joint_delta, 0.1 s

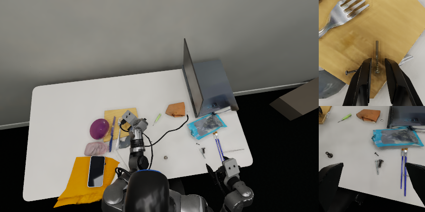R joints 14 -36 -68 -50 15 77 84, 162 -265 194, 72 35 -60, 40 -92 -6, 82. L joints -65 -15 44 32 -18 42 69, 370 120 24, 31 31 -90, 78 -62 6, 18. Camera 77 -13 1020, 38 0 -93, 3 -100 1

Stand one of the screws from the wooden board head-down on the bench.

L503502501506500498498499
